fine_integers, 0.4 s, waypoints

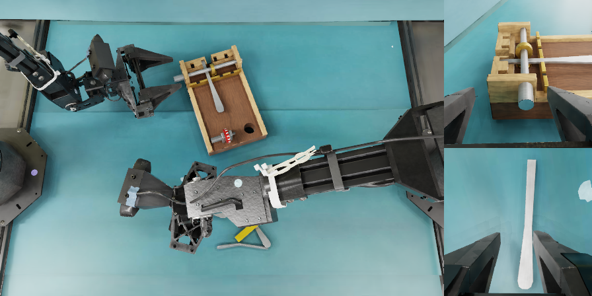R -69 61 33, 4 15 -99, 97 -23 0, 23. L 219 112 55, 33 -94 -14, -94 -33 0, 60. Camera -134 -1 685, 28 1 -96, 1 -100 0
-6884,6138,3265,-23851,-18806,-1910,2316,21862,11170,5467,15681,-11147,13677,5996

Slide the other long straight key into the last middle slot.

-6366,6035,3559,-24010,-18678,-1975,2206,21852,11164,5467,15676,-11144,13684,6042
